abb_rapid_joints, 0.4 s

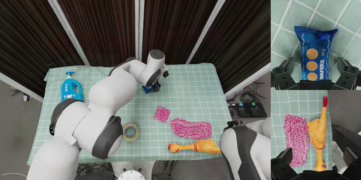R joints -23 -37 -7 -161 -5 125 17, 288 -410 238, 0 0 -100, -100 -5 0, 85. L joints -25 53 -4 -79 4 131 -19, 643 -92 18, -1 1 -100, -83 -55 0, 72. Camera 198 -37 890, 42 5 -90, 8 -100 -2
T_ROB_R: MoveAbsJ [-22.7,-36.6,-6.5,-161.1,-4.6,124.7,16.8], vmax, fine, tool0;
T_ROB_R: g_MoveTo 84.8;
T_ROB_L: MoveAbsJ [-25.2,52.5,-3.7,-79.2,4.0,131.0,-18.7], vmax, fine, tool0;
T_ROB_L: g_MoveTo 72.2;

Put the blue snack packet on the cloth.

T_ROB_R: g_MoveTo 85.0;
T_ROB_L: MoveAbsJ [-25.3,52.9,-3.7,-78.8,4.0,131.0,-18.7], vmax, fine, tool0;
T_ROB_L: g_MoveTo 53.7;
